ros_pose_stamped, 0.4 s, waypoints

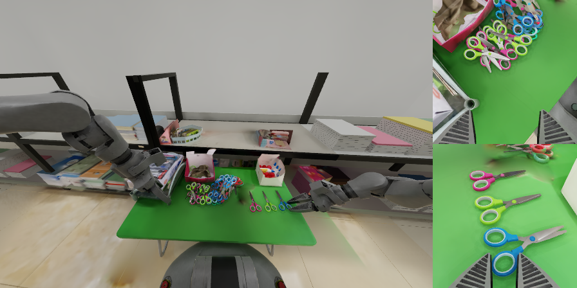R 416 -375 22, 18 63 -75, 96 -26 2, 32. L 369 255 200, 18 -21 -96, -76 -64 0, 82. Base. Camera 41 25 658, 84 1 -54, 0 -100 0
right_pose: {position: {x: 0.4163, y: -0.3754, z: 0.0218}, orientation: {x: -0.742, y: -0.571, z: -0.284, w: 0.207}}
right_gripper: {position: 0.0316}
left_pose: {position: {x: 0.3689, y: 0.2555, z: 0.1998}, orientation: {x: 0.898, y: -0.418, z: 0.127, w: 0.058}}
left_gripper: {position: 0.0824}
base: {forward: 0.0000, left: 0.0000, turn_left: 0.000}

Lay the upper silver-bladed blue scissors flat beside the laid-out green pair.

right_pose: {position: {x: 0.4185, y: -0.3763, z: 0.0213}, orientation: {x: -0.742, y: -0.571, z: -0.286, w: 0.205}}
right_gripper: {position: 0.0253}
left_gripper: {position: 0.0837}
